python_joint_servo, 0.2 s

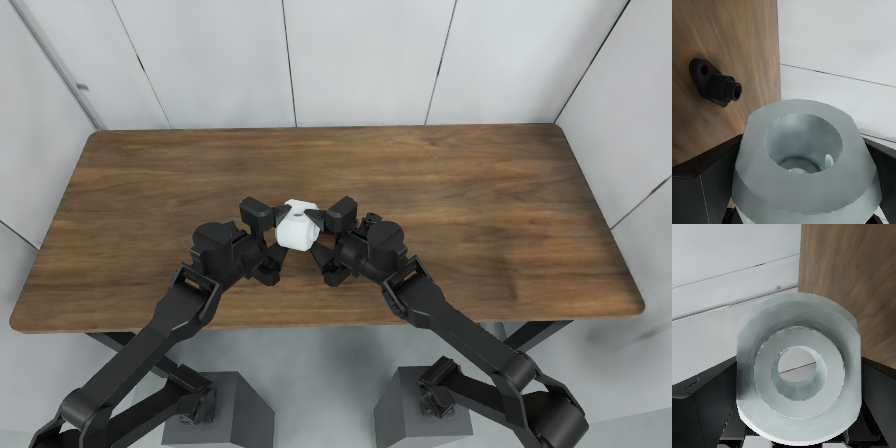R joints 37 60 38 13 -14 103, 272 6 175, 63 77 -15, -28 5 -96, 68. L joints -30 54 39 1 10 -97, 285 51 168, 74 -62 -24, 29 -3 96, 68. Camera -135 -30 819, 54 -2 -84, -3 -100 0
right.servo_j([0.641, 1.050, 0.666, 0.233, -0.244, 1.789])
right.gripper.move(0.068)
left.servo_j([-0.520, 0.937, 0.675, 0.015, 0.175, -1.693])
left.gripper.move(0.068)

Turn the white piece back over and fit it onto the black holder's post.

right.servo_j([0.642, 1.054, 0.665, 0.234, -0.240, 1.789])
right.gripper.move(0.027)
left.gripper.move(0.086)
